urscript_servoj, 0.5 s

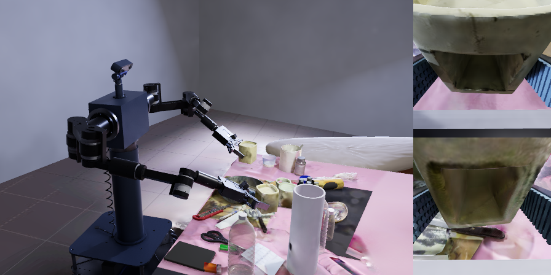R joints -6 45 -46 138 35 -57, 865 -393 117, 77 43 -47, 49 -87 1, 73. L joints -1 53 -97 138 -56 116, 701 142 91, 83 -18 -53, -21 -98 0, 77. Torso joints 27. Base. Camera 1010 -1739 880, -25 90 -34, 96 27 0
servoj([-0.1073, 0.7802, -0.7963, 2.4051, 0.6120, -0.9997]) # right
rq_move(36) # right
servoj([-0.0205, 0.9242, -1.6906, 2.4148, -0.9688, 2.0333]) # left
rq_move(24) # left
set_torso([0.027])
set_base([0.000, 0.000, 0.0000])

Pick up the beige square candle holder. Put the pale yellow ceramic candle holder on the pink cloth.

servoj([-0.0947, 0.8118, -0.7118, 2.4977, 0.7346, -1.1284]) # right
rq_move(69) # right
servoj([-0.0335, 0.9399, -1.7064, 2.4255, -1.0179, 1.9935]) # left
rq_move(56) # left
set_base([0.000, 0.000, -0.0002])
